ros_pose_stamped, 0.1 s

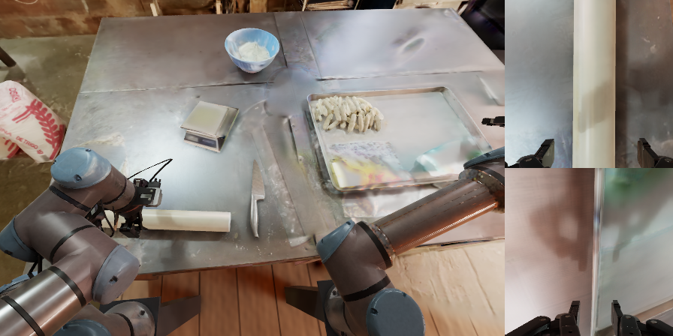R 586 -1029 65, 64 32 -70, -3 92 39, 37. L 299 259 92, 0 0 -100, -99 11 0, 87. Camera 98 -13 756, 45 -7 -89, -8 -100 3
right_pose: {position: {x: 0.5860, y: -1.0291, z: 0.0650}, orientation: {x: 0.056, y: 0.921, z: 0.193, w: 0.333}}
right_gripper: {position: 0.0368}
left_pose: {position: {x: 0.2988, y: 0.2589, z: 0.0922}, orientation: {x: 0.667, y: -0.745, z: 0.001, w: 0.002}}
left_gripper: {position: 0.0869}

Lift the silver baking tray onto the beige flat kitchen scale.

right_gripper: {position: 0.0362}
left_pose: {position: {x: 0.2990, y: 0.2587, z: 0.0937}, orientation: {x: 0.667, y: -0.745, z: 0.001, w: 0.002}}
left_gripper: {position: 0.0875}
